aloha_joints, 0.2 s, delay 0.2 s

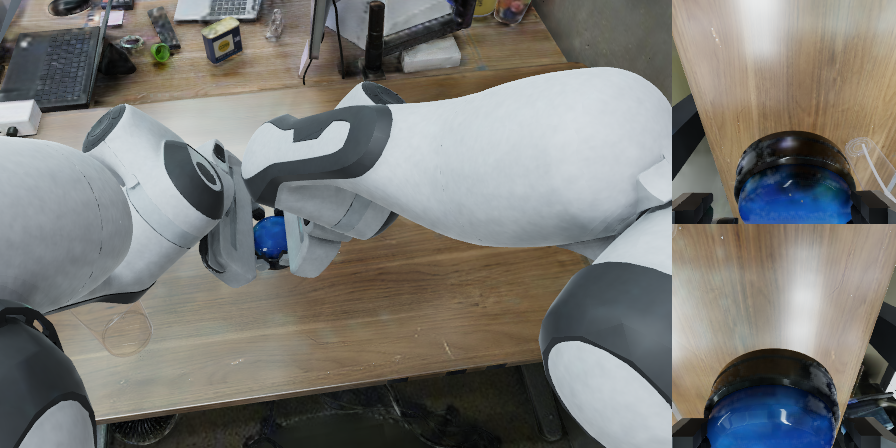R joints 27 7 0 -133 49 145 123, 470 36 210, 1 49 -87, -100 0 -1, 72. L joints 4 1 -19 -139 -46 137 -24, 465 73 214, -1 -50 -86, 100 0 0, 77. Camera 5 27 880, 57 -9 -82, -15 -99 0
[0.065, 0.014, -0.325, -2.427, -0.807, 2.400, -0.416, 0.98, 0.480, 0.121, -0.001, -2.319, 0.852, 2.523, 2.149, 0.92]

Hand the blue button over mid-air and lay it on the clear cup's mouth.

[0.061, 0.033, -0.335, -2.418, -0.810, 2.426, -0.431, 1.00, 0.480, 0.120, -0.001, -2.319, 0.852, 2.520, 2.150, 0.86]
